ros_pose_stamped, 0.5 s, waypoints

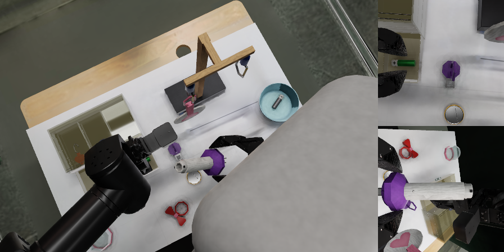R 187 -16 170, 34 71 -62, 93 -35 11, 66. L 284 146 50, 1 -11 -99, -100 -6 0, 24. Camera 157 65 1023, 16 -8 -98, -44 -90 0
right_pose: {position: {x: 0.1873, y: -0.0165, z: 0.1703}, orientation: {x: -0.724, y: -0.532, z: -0.386, w: 0.209}}
right_gripper: {position: 0.0659}
left_pose: {position: {x: 0.2836, y: 0.1461, z: 0.0498}, orientation: {x: 0.727, y: -0.685, z: 0.039, w: 0.036}}
left_gripper: {position: 0.0245}

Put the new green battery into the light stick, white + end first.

right_pose: {position: {x: 0.1875, y: -0.0164, z: 0.1706}, orientation: {x: -0.724, y: -0.533, z: -0.386, w: 0.208}}
right_gripper: {position: 0.0245}
left_pose: {position: {x: 0.2845, y: 0.1435, z: 0.0298}, orientation: {x: 0.730, y: -0.683, z: 0.000, w: 0.001}}
left_gripper: {position: 0.0231}
